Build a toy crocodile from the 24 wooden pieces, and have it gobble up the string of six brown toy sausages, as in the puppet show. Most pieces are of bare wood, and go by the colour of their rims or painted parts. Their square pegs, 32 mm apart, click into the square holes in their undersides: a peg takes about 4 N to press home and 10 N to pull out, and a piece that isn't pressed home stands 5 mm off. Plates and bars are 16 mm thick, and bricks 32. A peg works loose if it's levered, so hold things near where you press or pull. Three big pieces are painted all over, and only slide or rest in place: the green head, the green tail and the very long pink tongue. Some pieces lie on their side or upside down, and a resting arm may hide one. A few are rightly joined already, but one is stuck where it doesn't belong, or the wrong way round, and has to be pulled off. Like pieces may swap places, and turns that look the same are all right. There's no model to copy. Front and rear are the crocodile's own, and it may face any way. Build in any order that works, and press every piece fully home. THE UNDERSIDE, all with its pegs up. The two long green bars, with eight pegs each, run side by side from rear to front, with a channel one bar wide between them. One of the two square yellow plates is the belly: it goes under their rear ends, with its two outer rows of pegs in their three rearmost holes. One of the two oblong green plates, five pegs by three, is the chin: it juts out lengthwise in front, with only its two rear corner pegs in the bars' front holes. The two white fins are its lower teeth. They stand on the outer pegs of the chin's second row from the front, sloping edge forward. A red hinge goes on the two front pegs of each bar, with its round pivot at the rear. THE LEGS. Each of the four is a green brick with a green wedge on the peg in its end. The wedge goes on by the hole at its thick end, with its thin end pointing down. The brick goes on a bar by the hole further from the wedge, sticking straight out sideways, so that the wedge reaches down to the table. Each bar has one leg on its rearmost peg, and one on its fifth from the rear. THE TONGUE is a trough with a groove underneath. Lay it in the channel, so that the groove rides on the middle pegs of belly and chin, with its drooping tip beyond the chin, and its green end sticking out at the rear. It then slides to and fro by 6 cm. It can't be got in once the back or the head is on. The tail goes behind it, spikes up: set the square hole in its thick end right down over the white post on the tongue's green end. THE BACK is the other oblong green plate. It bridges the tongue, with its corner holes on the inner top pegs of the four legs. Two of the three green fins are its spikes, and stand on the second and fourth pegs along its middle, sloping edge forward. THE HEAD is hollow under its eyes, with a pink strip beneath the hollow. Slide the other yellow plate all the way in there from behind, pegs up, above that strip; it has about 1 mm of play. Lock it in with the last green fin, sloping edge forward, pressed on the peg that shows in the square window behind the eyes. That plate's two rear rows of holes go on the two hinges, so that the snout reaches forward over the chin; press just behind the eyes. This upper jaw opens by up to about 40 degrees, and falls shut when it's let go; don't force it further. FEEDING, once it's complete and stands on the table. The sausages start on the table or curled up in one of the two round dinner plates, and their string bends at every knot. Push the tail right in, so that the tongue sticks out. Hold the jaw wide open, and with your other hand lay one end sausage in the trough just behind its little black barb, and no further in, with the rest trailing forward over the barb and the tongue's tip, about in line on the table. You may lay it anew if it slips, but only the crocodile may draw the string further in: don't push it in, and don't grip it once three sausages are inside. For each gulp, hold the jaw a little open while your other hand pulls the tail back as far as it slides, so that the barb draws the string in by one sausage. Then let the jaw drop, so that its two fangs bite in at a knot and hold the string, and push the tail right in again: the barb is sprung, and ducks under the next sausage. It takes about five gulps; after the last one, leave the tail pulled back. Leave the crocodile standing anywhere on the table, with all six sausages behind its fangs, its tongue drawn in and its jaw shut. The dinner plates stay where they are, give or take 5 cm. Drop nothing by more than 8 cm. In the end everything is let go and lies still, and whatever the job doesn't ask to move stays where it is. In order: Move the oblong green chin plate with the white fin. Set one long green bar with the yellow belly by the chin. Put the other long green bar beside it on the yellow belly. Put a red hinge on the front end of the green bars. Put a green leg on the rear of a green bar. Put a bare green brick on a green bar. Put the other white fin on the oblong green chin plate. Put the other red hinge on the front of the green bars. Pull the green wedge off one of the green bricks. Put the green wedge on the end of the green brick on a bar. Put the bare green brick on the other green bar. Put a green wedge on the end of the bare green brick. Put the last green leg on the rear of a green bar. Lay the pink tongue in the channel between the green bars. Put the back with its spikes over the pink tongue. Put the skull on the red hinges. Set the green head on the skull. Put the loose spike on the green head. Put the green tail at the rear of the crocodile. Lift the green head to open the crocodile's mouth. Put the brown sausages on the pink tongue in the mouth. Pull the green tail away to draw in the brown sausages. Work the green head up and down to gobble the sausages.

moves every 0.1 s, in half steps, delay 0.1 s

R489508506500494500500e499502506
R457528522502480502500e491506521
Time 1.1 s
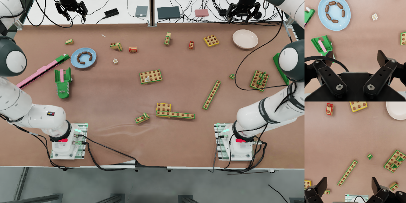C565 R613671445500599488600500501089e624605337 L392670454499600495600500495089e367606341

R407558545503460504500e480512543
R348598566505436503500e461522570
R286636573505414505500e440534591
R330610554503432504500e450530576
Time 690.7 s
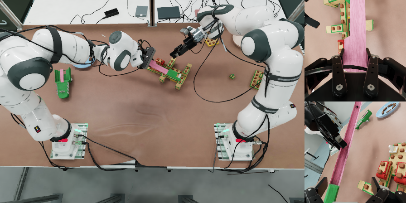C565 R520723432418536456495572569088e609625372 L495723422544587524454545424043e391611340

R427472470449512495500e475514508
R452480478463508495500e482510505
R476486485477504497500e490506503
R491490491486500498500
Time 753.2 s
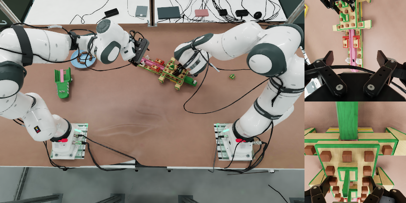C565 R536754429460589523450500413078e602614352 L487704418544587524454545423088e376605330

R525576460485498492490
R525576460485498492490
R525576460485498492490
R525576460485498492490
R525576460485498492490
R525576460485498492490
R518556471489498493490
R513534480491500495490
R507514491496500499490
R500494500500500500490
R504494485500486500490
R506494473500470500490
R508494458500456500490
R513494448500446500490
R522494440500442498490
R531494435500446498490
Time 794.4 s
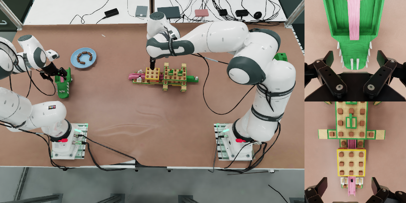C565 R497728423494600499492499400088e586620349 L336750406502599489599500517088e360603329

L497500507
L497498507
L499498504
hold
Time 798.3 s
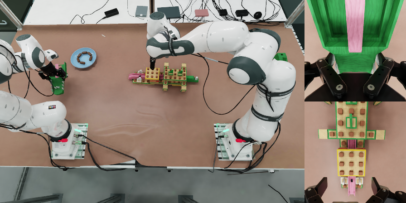C565 R497728423494600499493499400088e586620349 L336745404501600490599501516082e361603323

L499498510
L500498512
L500498512
L500498512
L500498512
L500498512
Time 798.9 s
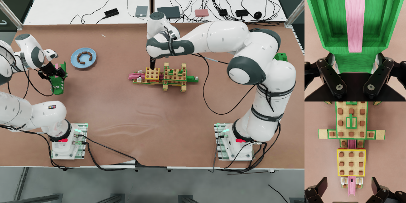C565 R497728423494600499493499400088e586620349 L336745404501600490599501516082e362603323

L501502510
L501504506
L502506502
L504504499
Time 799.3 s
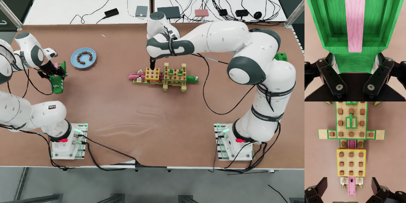C565 R497728423494600499493499400088e586620349 L336745405501599490599501516082e361603324

hold
hold
hold
hold
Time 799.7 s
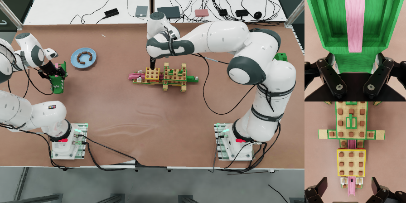C565 R497728423494600499493499400088e586620349 L336745405502599489599500516082e361603324

Re500500500
R500500500498498500500e500500500
R502502498498496500500e500500502
R503504495496494503500e502500502
R507506493494490503500e502500502
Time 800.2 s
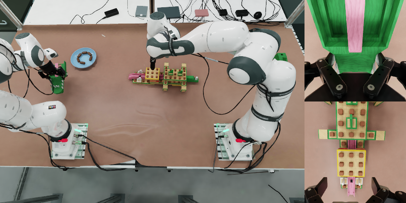C565 R497728423495600499494499400088e586620349 L336745405502599489599500516082e361603324

R508508489492488503500e505498503
R508508485489484506500e505498503
R507508481487482508500e507498503
R507508479487480510500e507498503
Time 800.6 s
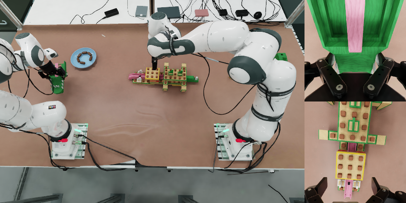C565 R499730422494600496503496400088e587620349 L336745405502599489599500516082e361603324

R509508479485478510500e507498503
R511510476485476510500e508498503
R511508476484474512500e509498505
R510508474484472514500e509496505
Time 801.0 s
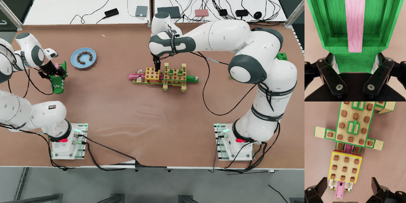C565 R502731420492599489517490402088e588619350 L336745405502599489599500516082e361603324

R510508472484470516500e511496505
R510508472484468518500e510496503
R510508470485468520500e510496503
R508506471485466524500e512496502
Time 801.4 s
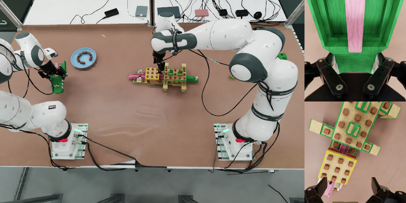C565 R504733416488597480535485408088e589619351 L336745406502599490599500516082e361603324

R508504471486466526500e512494502
R508502471486464528500e513494504
R506500473488464530500e513494504
R504498473489464534500e515494504
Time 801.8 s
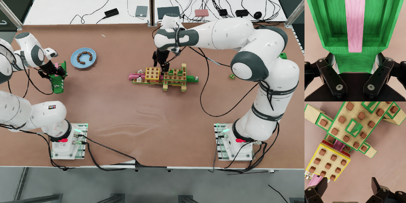C565 R506734412481593470555485418088e591619351 L336745406502599490599500516082e361603324

R502496473491466536500e514494502
R502494473491466540500e514494502
R500492474494466541500e514494502
R499490478496466543500e514494502
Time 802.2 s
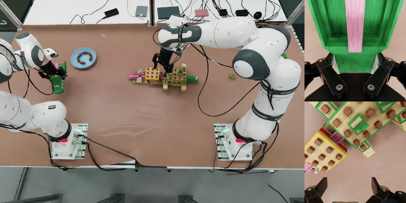C565 R507734408471588461573494432088e593618352 L336745405502599489599500516082e361603324

R497488480498468545500e514494502
R495486482501468548500e514494502
R496484486503470550500e514494502
R494480489505472552500e516494502
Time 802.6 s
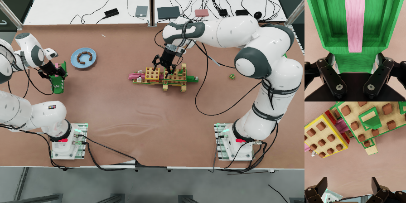C565 R507733404460580455584513448088e595617353 L336745405502599490599500516082e361603324

R493478493507474551500e516494502
R493476495512476553500e516494502
R492474499514478555500e516494502
R490472501516480554500e516494500
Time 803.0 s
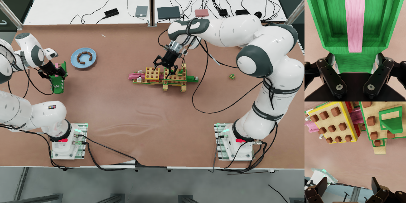C565 R506730403448570451585538463088e597617353 L336745405502599490599500516082e361603324

R490470503518484554500e514494500
R489470508520486556500e514494500
R492468511522488555500e514494500
R492468515526490553500e514494500
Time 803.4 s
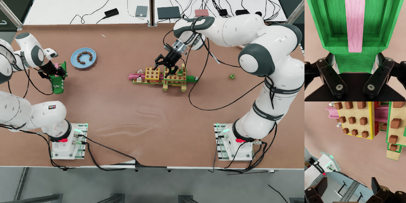C565 R505727402435558451574564478088e599616354 L336745405502599490599500516082e361603324

R495468519528492553500e514494500
R493466523529496550500e514494500
R495464525529498550500e514494500
R496464527531500548500e514494500
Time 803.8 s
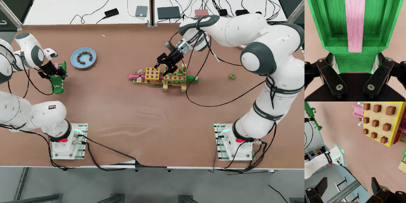C565 R504722404424547454555583493088e601615354 L336745405502599490599500516082e361603324

R498466529531502546500e514496500
R498466531532504544500e512496500
R501468532532504540500e512496500
R501468534532506538500e512496498
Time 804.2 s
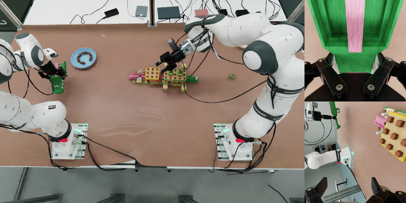C565 R504718407416536460535593510088e603615354 L336745405502599490599500516082e361603324

R501468536531508536500e510496499
R503470536531510534500e510496499
R505472536531510532500e510496499
R507472535531512530500e510496499
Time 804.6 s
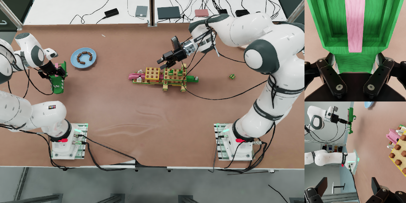C565 R504714410410527466518595526088e604615354 L336745405502599490599500516082e361603324

R507474535528512526500e510496499
R509476533526512525500e508496499
R508478531523512523500e508498499
R506480531521512519500e506498499
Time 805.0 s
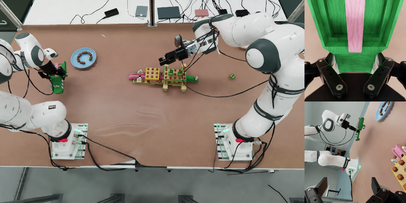C565 R505711414406520472507592540088e605614354 L336745405502599490599500516082e361603324

R506482529519512518500e506498499
R506484527514512514500e504498499
R506486525512510512500e504498499
R505490523509510509500e504498499
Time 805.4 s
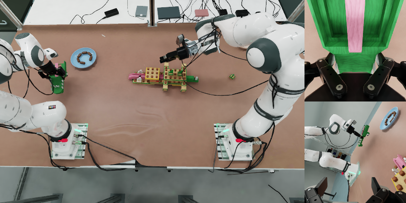C565 R505709416404515475502588548088e606614354 L336745405502599490599500516082e361603324

R505492521505510507500e502498500
R505494518503508506500e502500500
R504494516501508504500
R502496514499508504500
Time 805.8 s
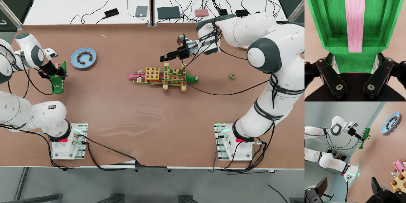C565 R506708416404514476501586550088e606614354 L336745405502599490599500516082e361603324

R502496516498508502500
R504498512498506502500
R503500510
R503500506
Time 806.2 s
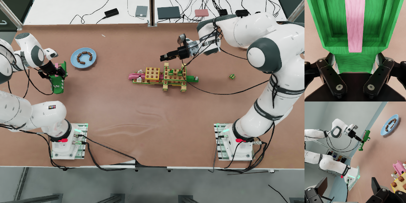C565 R506708418403513479501587550088e606614354 L336745405502599490599500516082e361603324

hold
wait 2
L502502502e499500506
L513502506497500494490e497500510
L532502514497502490490e494502517
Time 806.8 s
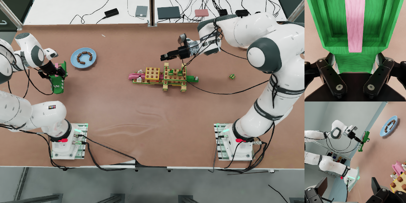C565 R506708418403513480501587549088e606614354 L337745405502599490599500516082e361603324

L553502521495506482490e493502525
L575502528495512477490e491504538
L594502537492514469490e491504552
L613502544491518465490e491508566
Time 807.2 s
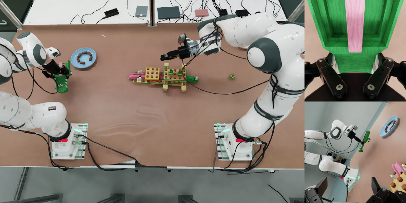C565 R506708418403513480501587549088e606614354 L348744407512599490598490514082e361603325

L633504552490520459490e493510582
L652504557492522455490e499512593
L668500561491524451490e506516600
L684494561494526446490e515520605
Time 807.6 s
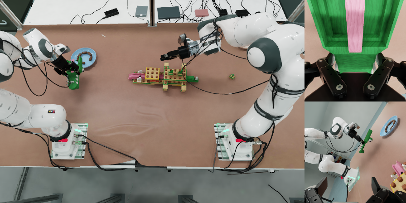C565 R506708418403513480501587549088e606614354 L371743414533594487594468506082e361604331

L701488562496528444490e525524606
L719480560500530441490e535528604
L730472556503530439490e547530600
L736464553507530438490e560534596
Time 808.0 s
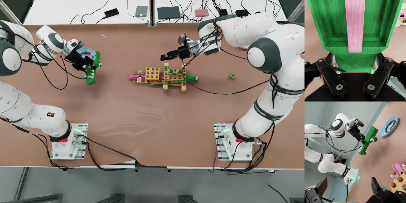C565 R506708418403513480501587549088e606614354 L404737421558580483580440493082e365606340

L735458549512528440490e571536589
L731452546514528441490e578540580
L726448541518526441490e583542573
L721442533520524443490e588544564
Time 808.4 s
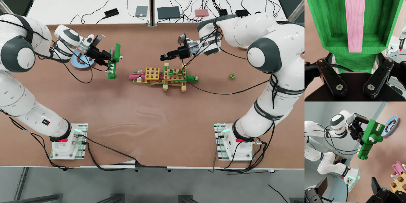C565 R506708418403513480501587549088e606614354 L441727425579558480555419479082e374609348

L712442526522522444490e588544554
L701442518523520446490e589544544
L686442512525518450490e588544536
L667446507524516454490e585544528
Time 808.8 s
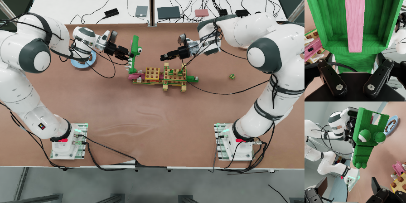C565 R506708418403513480501587549088e606614354 L474714426591535479526410465082e384613352

L648452501522514458490e578542521
L627458498521512465490e571538516
L605470497518510469490e561536516
L579480501513508478490e550532513
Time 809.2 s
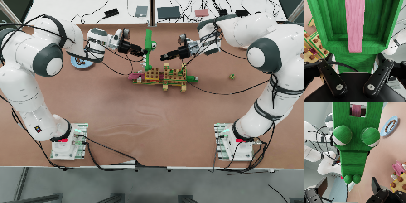C565 R506708418403513480501587549088e606614354 L495704424596519477506412454082e393616353

L551494505508506485490e540528514
L527506508505504491490e530522514
L514514510503502495490
L507518509
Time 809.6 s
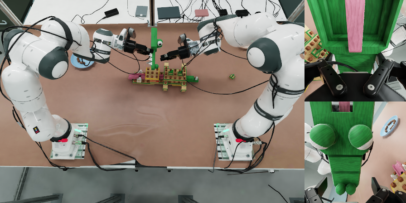C565 R506708418403513480501587549088e606614354 L501701423596514477501413450082e396618352

L507518509
L507518507
L509518505
L509518505
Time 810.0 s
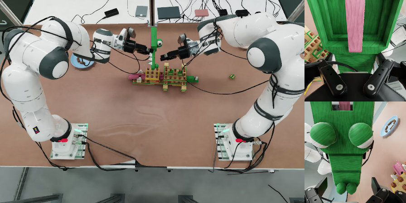C565 R506708418403513480501587549088e606614354 L500701424596514477500413450082e397618353

L507514505
L505508505
L503502504
hold
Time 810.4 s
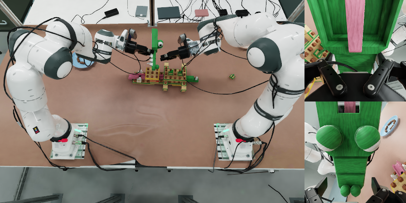C565 R506708418403513480501587549088e606614354 L502704425596514476500413450082e398620354

L498494498
L496494499
L495496497
L497496496
L497496496
L497496496
R481498507500502502500 L497496496
R465496513500504502500 L497496496
R462496516 L497496496
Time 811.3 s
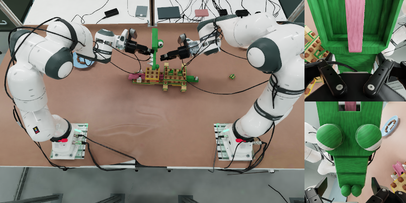C565 R505707418403512480501587549088e606614354 L502704425596514476499414450082e399620354

R455502512 L497496496
R457508508 L497496496
R459514508 L497496496
R461516508 L497498496
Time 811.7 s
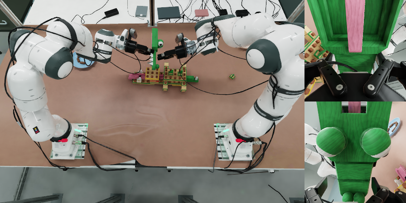C565 R500706418403512481500586550088e605614354 L502703425596513476499414450082e399620354

R467518511 L497500496
R469518512 L497502496
R469518512
R467518513
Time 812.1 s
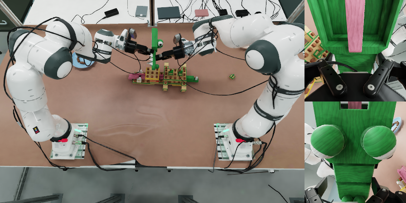C565 R498706417403512481500586550088e604614353 L501703425596513476499413450082e398620354

R467518513
R471516512
R478516513
R482516515
